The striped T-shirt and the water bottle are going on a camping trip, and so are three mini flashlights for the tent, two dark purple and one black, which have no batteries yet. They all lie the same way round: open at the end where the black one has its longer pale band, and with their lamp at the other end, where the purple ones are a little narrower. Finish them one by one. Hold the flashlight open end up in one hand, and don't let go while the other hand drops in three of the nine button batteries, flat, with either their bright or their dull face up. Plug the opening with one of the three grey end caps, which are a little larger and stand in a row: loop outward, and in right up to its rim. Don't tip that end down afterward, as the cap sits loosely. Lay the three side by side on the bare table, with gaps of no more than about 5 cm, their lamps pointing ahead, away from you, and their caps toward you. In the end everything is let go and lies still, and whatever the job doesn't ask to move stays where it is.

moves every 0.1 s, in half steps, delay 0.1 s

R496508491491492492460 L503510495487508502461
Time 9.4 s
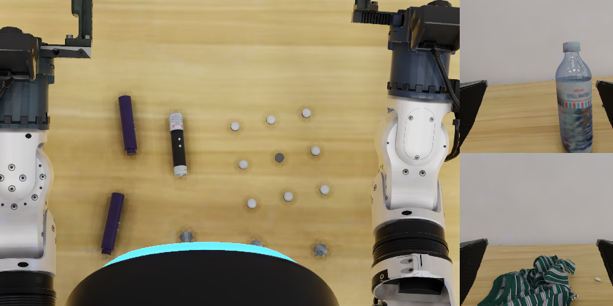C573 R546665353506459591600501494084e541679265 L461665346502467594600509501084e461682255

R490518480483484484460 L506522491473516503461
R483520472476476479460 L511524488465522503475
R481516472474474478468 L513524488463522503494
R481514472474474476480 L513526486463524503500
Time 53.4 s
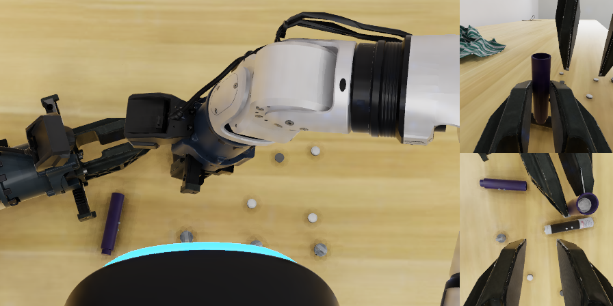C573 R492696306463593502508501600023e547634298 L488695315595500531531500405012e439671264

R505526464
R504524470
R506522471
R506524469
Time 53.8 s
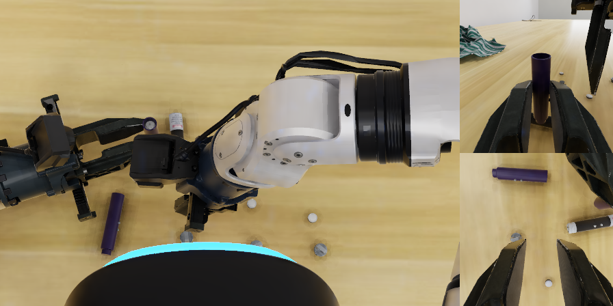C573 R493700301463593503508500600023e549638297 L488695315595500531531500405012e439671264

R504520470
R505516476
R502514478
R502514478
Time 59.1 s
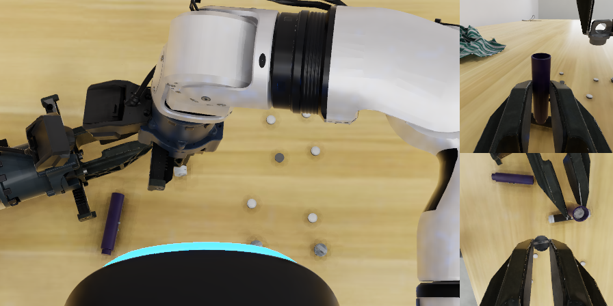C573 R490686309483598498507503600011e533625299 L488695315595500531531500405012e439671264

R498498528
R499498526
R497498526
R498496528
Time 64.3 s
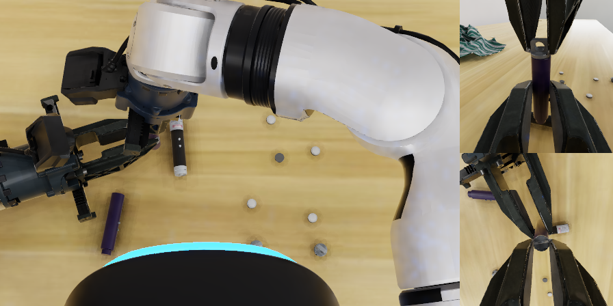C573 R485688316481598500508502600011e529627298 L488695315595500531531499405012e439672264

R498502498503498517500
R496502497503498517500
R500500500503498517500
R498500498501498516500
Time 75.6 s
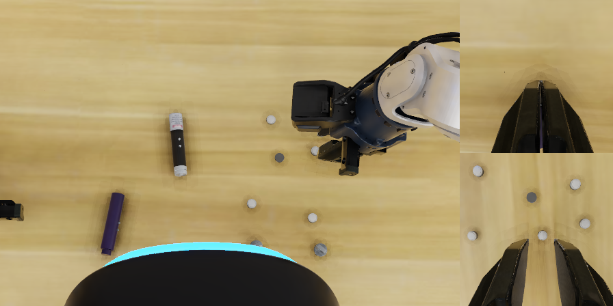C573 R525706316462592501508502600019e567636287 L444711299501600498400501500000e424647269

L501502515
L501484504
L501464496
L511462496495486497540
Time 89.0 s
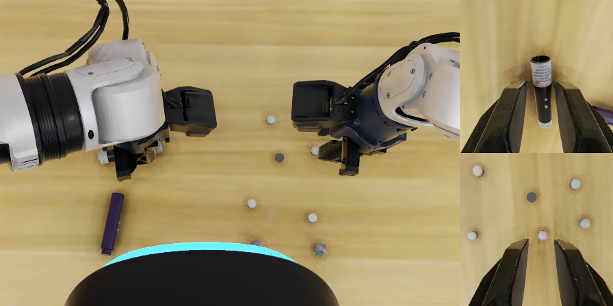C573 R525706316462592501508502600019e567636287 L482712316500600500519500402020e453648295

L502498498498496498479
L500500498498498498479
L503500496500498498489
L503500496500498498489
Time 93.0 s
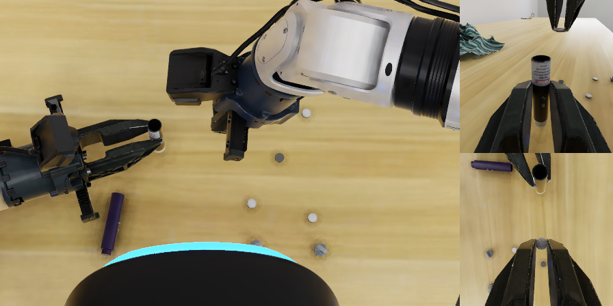C573 R499687315463593501507502600008e551627296 L489695315595501531531500405011e439672263

R463494503
R471494504
R475494503
R479494504
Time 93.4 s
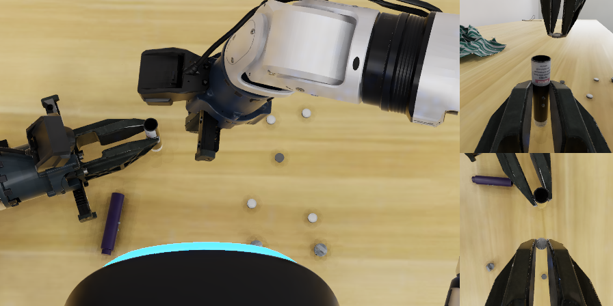C573 R494687315463593501507502600008e547628298 L489695315595500531531500405011e439672263

R479492502
R479492502
R479492502
R481492502
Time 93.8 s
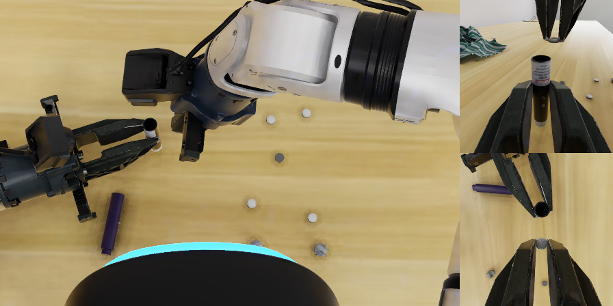C573 R491688315463593501507502600008e545629298 L488695315595499532532500405011e439672263

R487492504
R493492503
R496494501
R496492501
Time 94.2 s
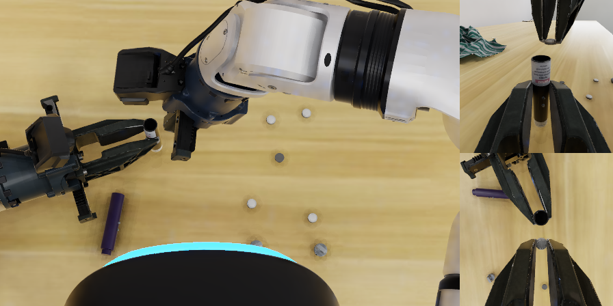C573 R490687315463593501507501600008e544629299 L489695315595499531531500405011e439672263

R496492501
R496494501
hold
hold
hold
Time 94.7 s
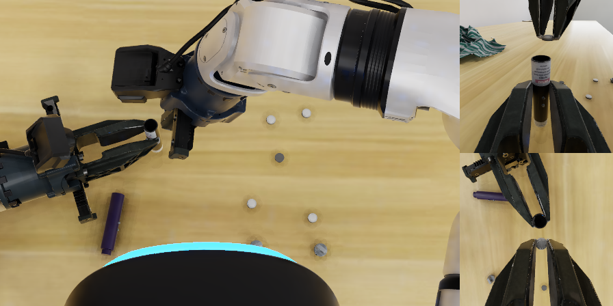C573 R490687316462593502507501600008e543629299 L489695315595499531531500405012e439672263

hold
R494502501
R488506500
R484508499
R486508499
R486508499
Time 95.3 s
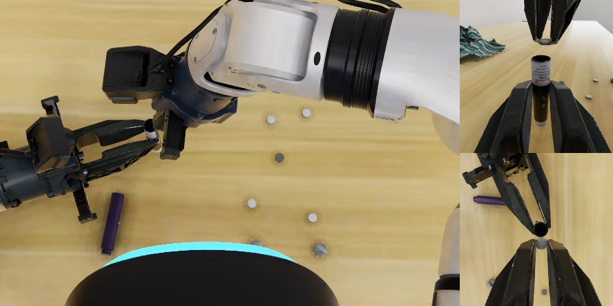C573 R487687316462593502507501600008e541629299 L489695315595499531531500405012e439672263

R486508499
R492508498
R496506499
R500504498
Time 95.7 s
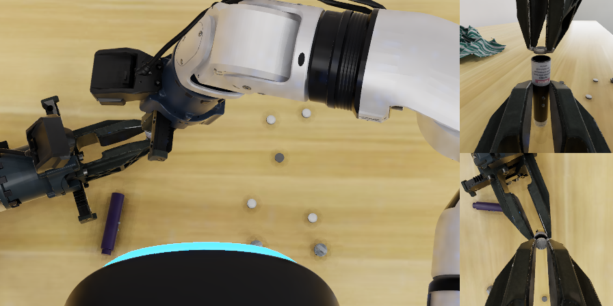C573 R485688315462593502507501600008e540630299 L489695315595499531531500405012e439672263

hold
R500504498
hold
hold
hold
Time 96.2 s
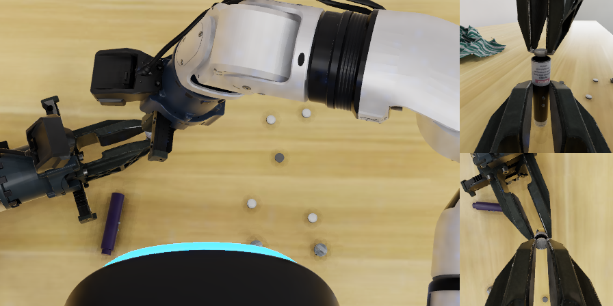C573 R486688315462593501507501600008e540630299 L489695315595499531531500405011e439672263

hold
R500500498500498498504
hold
hold
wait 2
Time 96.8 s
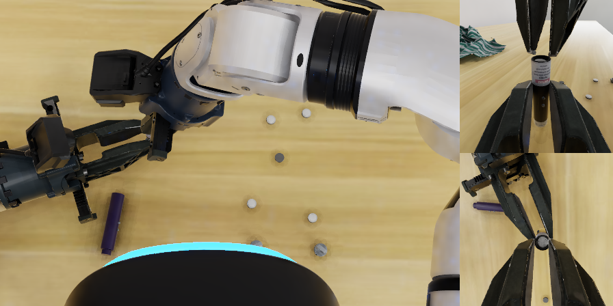C573 R485688315463593501507501600010e540630299 L489695315595499531531500405011e439672263

hold
R519500498
R538498495
R552516484500500502509
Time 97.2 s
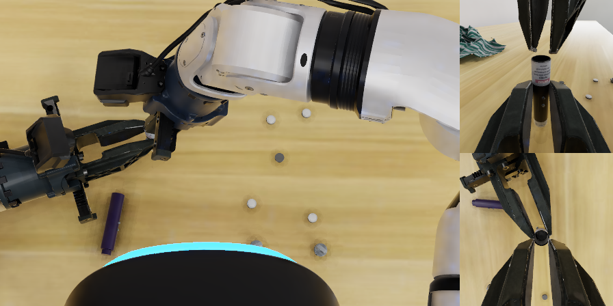C573 R489688316463593502508501600010e543630299 L489695315595499531531500405011e439672263

R553536470498498502509
R542538472500498502506
R538540471
R540544471
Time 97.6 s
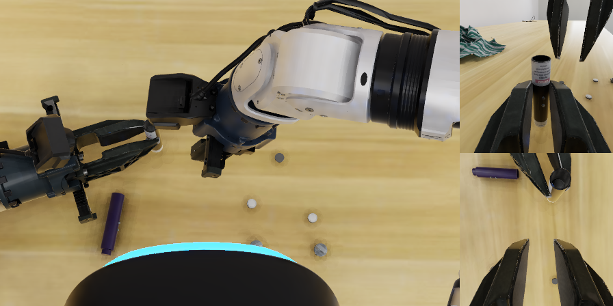C573 R497694311463593500508503600019e552633297 L489695315595499531531500405011e439672263

R541544469
R526530481
R519524485
R519524485
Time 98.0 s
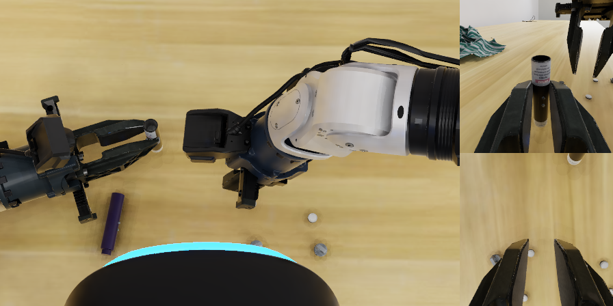C573 R503700307462593501507502600019e557636294 L489695315595499531531500405011e439672263

R521524486
R517520487
R513516488
R512512490
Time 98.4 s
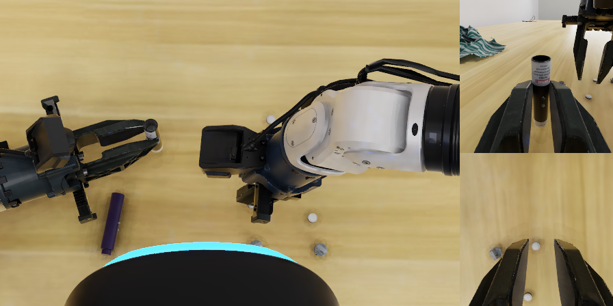C573 R507704305462593501507502600019e560638293 L489695315595499531531500405011e439672263

R510512490
R510512492
R510514490
R510512492
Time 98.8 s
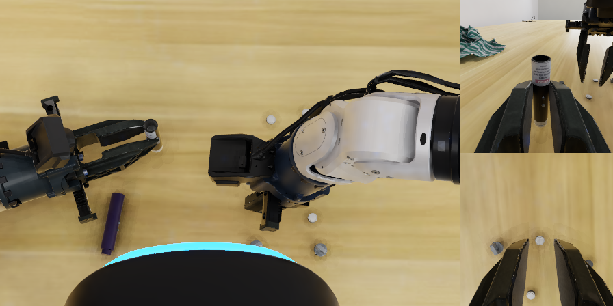C573 R508705304462593501507502600019e561638292 L489695315595499531531500405011e439672263

R507508493
R503504495
R501504494
R501504494
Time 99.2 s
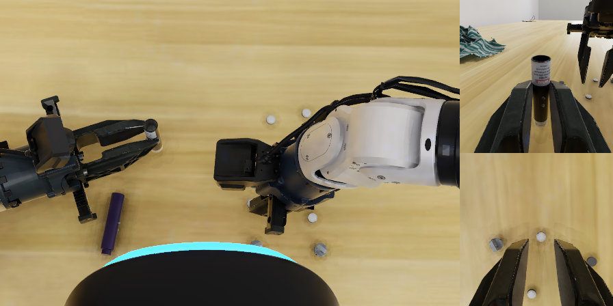C573 R509706303462593501507502600019e562639291 L489695315595499531531500405011e439672263

R501504496
R501502496
hold
hold
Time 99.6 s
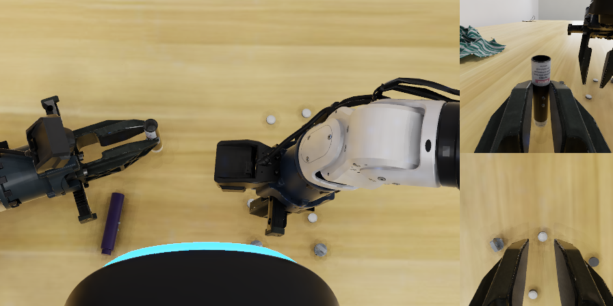C573 R509706303462592501507502600019e562639291 L489695315595499531531500405011e439672263

hold
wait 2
R500512502
R497524504
R499526506
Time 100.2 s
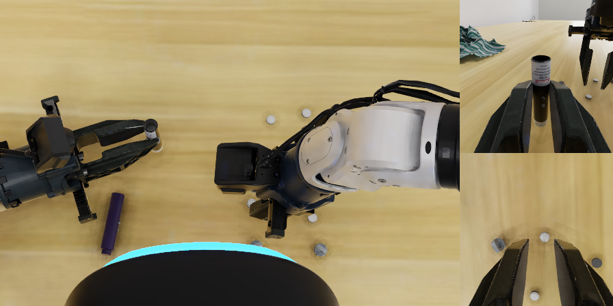C573 R509708303462592501507502600019e562640291 L489695315595499531531500405011e439672263

R499520506
R499514504
R498512502
R498506502
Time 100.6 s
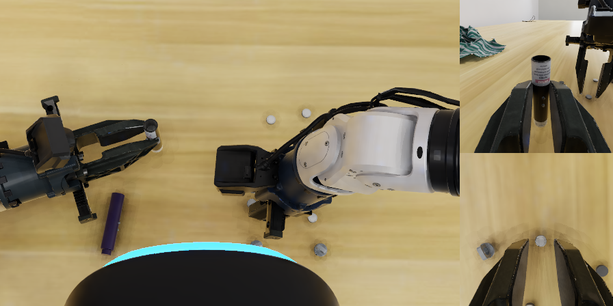C573 R509711303462592501507502600019e561642291 L489695315595499531531500405011e439672263

hold
R500502500500500498487
R500502500500500498487
R500502498498500500493
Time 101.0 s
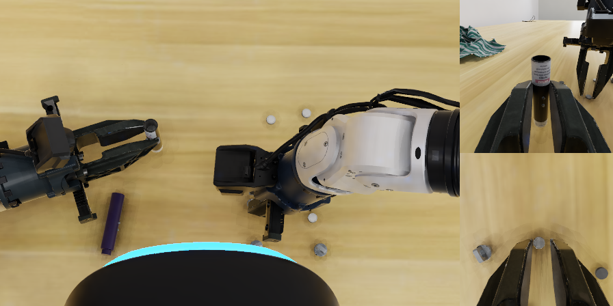C573 R509711304462592502508501600008e561642291 L489695315595499531531500405011e439672263

hold
hold
hold
R498484498
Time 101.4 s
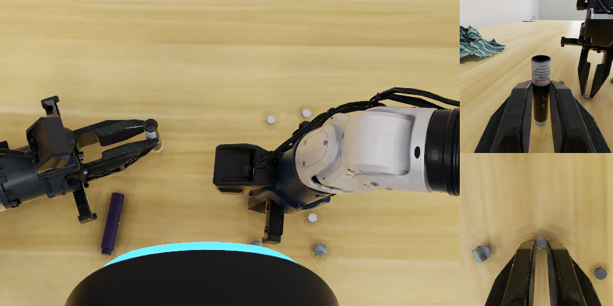C573 R509711304462592502508501600008e561642291 L489695315595499531531500405011e439672263

R496468499
R491436502
R487414505
R480400506
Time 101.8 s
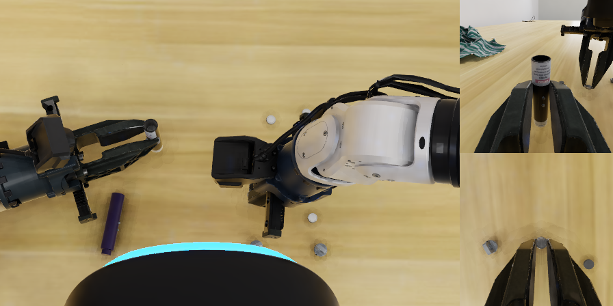C573 R508700305463593502507500600008e560635292 L489695315595499531531500405011e439672263

R474394507
R458420518
R446448526
R445470532
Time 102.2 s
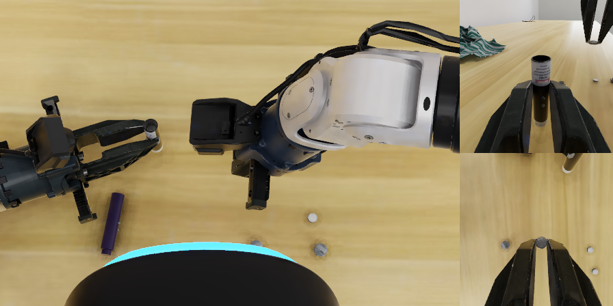C573 R501689307463593500505502600008e557629294 L489695315595499531531500405011e439672263

R466478526
R473488525
R473494523
R467494524
